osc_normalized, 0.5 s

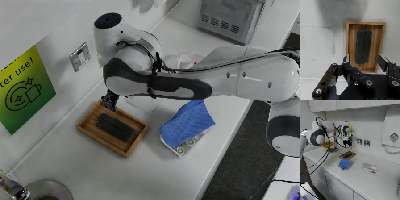R 717 130 161, 0 0 -100, -12 99 0, 68. Camera 293 520 940, 36 -47 -80, -80 -60 0

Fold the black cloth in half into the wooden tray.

[0.002, 0.001, -0.012, -0.005, -0.003, 0.001, -1.00]
